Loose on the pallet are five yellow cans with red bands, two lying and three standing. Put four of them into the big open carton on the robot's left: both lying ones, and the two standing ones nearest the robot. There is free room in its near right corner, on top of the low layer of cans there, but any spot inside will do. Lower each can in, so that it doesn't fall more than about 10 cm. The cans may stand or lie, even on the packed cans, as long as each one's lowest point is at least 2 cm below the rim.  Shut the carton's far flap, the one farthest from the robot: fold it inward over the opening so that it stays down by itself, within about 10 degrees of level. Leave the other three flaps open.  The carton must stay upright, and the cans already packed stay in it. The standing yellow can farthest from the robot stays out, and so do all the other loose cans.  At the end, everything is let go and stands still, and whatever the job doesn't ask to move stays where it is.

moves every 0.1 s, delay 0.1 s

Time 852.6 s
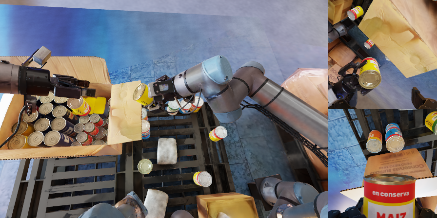C566 R485638320434574509483497401074 L450618319582553522447554565087

R408485484501503513490
R423500486501502511490
R445513490500502509490
R463522493500501507490
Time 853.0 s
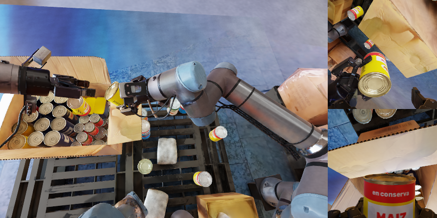C566 R464635316426567511481496402074 L450618319582553522447554565087

R478520496500501505490
R488515498500501503490
R494512498
R497508499
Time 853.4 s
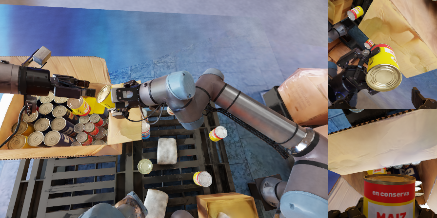C566 R459638316424564512481495402074 L450618319582553522447554565087

R498506499
R498505499
R499504499
R499503499
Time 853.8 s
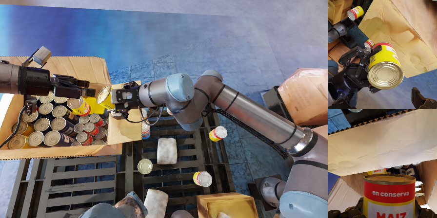C566 R459639315424563512480495402074 L450618319582553522447554565087

hold
hold
hold
hold
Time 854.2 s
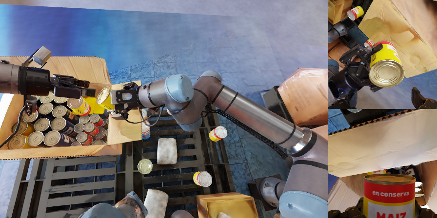C566 R459640315424564512480495402074 L450618319582553522447554565087

hold
L504508500499501500500
L509516499
L514525498498501499500
L519530497
L522532495
L524532494
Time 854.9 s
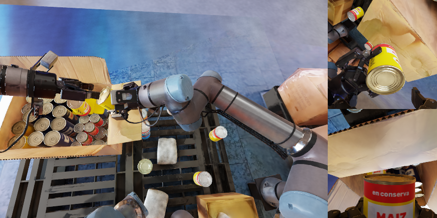C566 R459640315424564512480495402074 L454624319582553521448556565087

L522529494
L520526494
L515519496
L510512497
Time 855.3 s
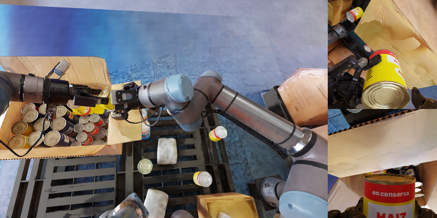C566 R459640315424564512480495402074 L459631318582553520448556565087

L506507498
L503503499
L501502500
L501501500
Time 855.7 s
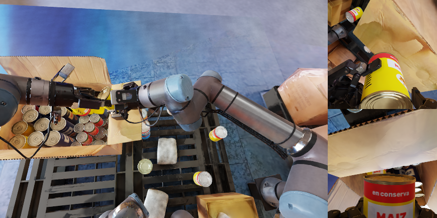C566 R459640315424564512480495402074 L460632317582553520448556565087

hold
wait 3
L499499500500501500460
L499499500500501500460
L499499500500501500460
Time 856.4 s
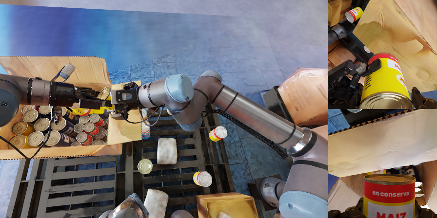C566 R459640315424564512480495402074 L461632317582553520448556565087

hold
L500500500499500500460
L498500501499500500460
L499500501500500500460
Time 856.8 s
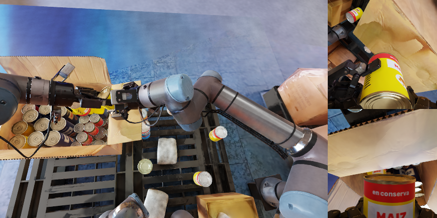C566 R459640315424564512480495402074 L460632317582553520449556565073

L499500501500500500460
L499501501
L499501501
R500500500500499500514 L499500501
R500500500500499500514 L498500501
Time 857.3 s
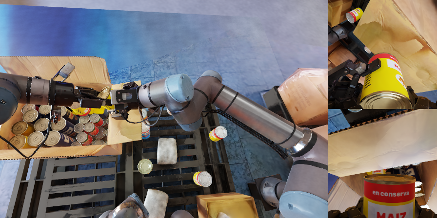C566 R459640315424563512480495402074 L460632317582553519449556565073

R508494499500500500514
R516487497500500500514
R531477494498502499513 L488500506502501505490
R543472491497505497500 L479501510504503509490
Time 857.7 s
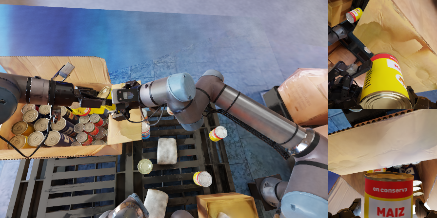C566 R461637315423563512480495402087 L460632318582553520449556565073

R558476483493510495500 L459501521507506518490
R570481476491516492500 L442501530511508525490
R582497465487522490500 L431506536513510530490
R592510455485526488500 L426510538514511532490
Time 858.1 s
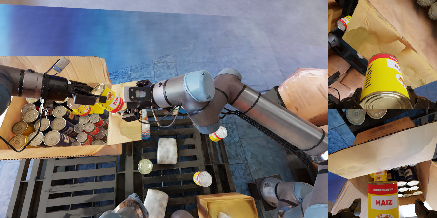C566 R475631311428567516471491405087 L450632323574564519444543571073

R596525447483529487500 L433525535514511532490
R598536442483530486500 L441538531513511531490
R597546439482531485500 L456561523514511531490
R595552438482531485500 L468581517514511531490
